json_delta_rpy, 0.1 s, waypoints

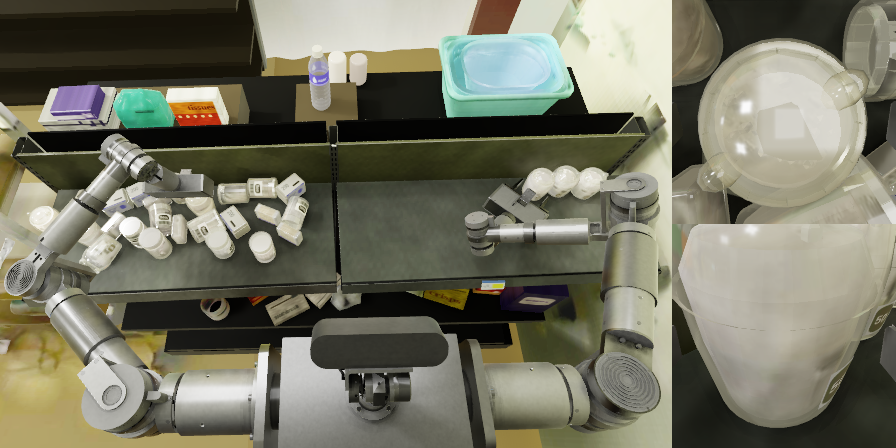R 571 -528 40, 68 -69 -24, -71 -71 0, 80. L 556 449 95, 35 -1 -94, -1 -100 0, 79. Camera -47 39 1086, 45 1 -89, -2 -100 -2

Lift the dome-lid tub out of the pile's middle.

{"right": {"position": {"x": -24.5, "y": 26.6, "z": 9.2}, "rotation": {"roll": 0.1, "pitch": 0.3, "yaw": 0.0}, "grip": 0.99}, "left": {"position": {"x": -2.0, "y": 0.2, "z": -19.2}, "rotation": {"roll": 0.0, "pitch": 0.3, "yaw": 0.0}, "grip": 1.00}}
